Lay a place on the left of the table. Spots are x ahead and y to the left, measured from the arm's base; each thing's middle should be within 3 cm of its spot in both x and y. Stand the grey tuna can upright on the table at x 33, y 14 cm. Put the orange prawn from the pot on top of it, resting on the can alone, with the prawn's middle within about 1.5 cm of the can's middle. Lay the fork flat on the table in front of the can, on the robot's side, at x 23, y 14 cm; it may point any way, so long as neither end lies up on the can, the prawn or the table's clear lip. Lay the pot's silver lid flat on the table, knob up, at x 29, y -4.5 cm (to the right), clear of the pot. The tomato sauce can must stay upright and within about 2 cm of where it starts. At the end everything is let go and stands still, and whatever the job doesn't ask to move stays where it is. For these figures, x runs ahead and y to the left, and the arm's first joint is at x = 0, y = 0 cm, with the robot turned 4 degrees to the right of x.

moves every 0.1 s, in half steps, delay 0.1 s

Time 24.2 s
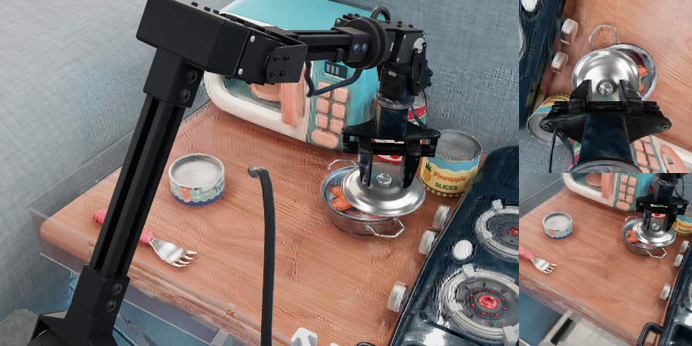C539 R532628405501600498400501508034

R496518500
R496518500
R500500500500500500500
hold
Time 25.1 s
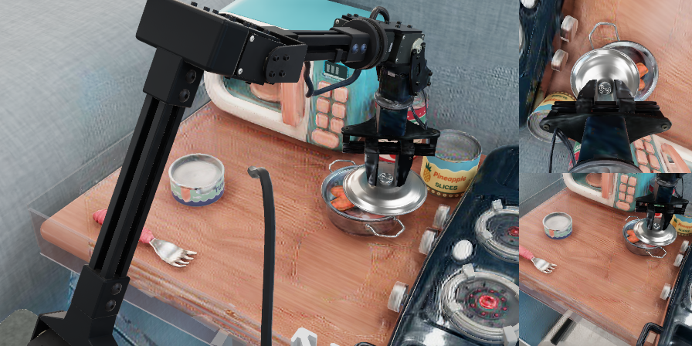C539 R533628406502600499400502509019

R498506498500500502484
R498506498498498500484
R498506498498498502484
R504494502
R508486506498498502490
R506470506
R502458504
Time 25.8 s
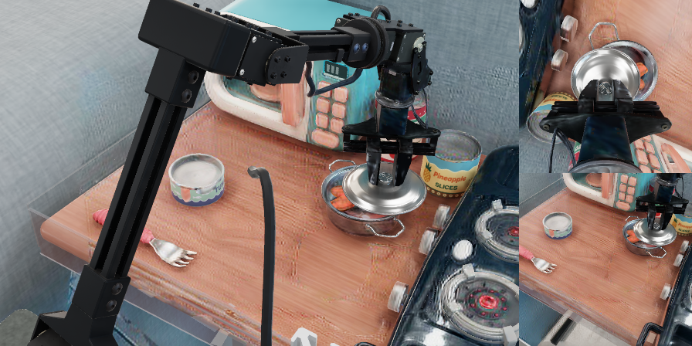C539 R533628406501600498400501509017

R500430500
R496408496
R500436500
R502478502
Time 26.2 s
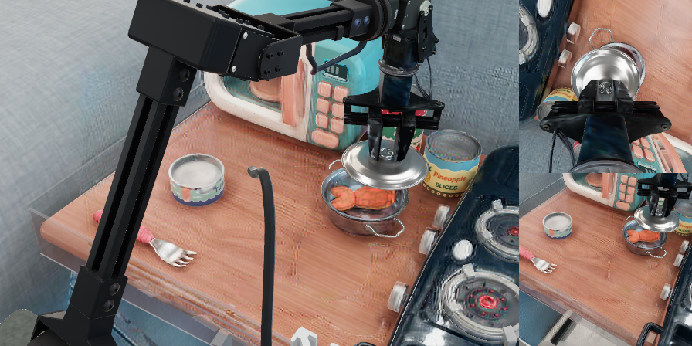C539 R532617405499600496400500509017

R502502502
R500510500
R502510500
R500512500
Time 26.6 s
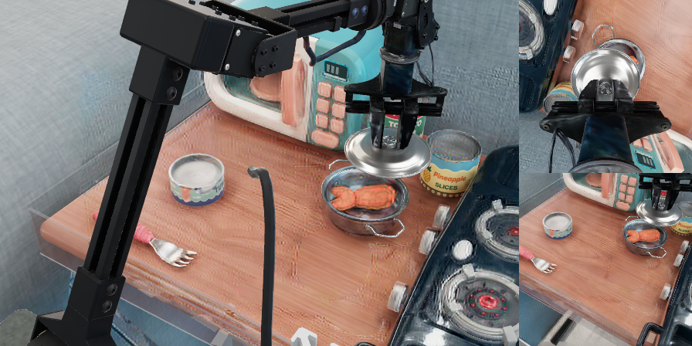C539 R532616406501600498400501509017

R500508500
hold
hold
hold
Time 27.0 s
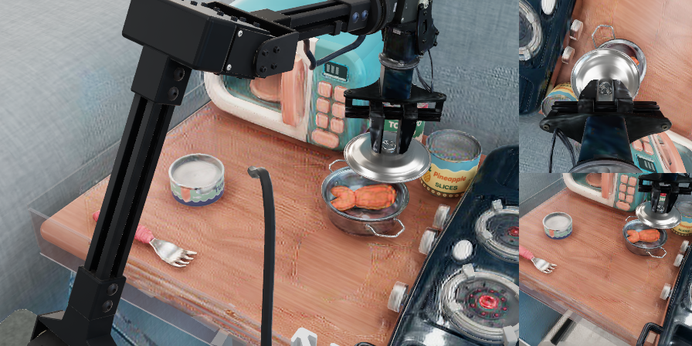C539 R532617406501600498400501509017

R481500477500514502490
R462500454500530500490
R468492461500522500490
R470480463502516498490
R462488452502524498490
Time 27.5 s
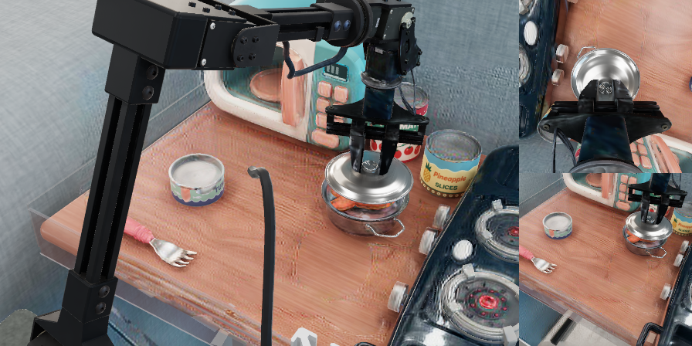C539 R526619399499600496402500522017

R455492442502526498490
R474486463502516498490
R474498465502516498490
R466516456502524498490
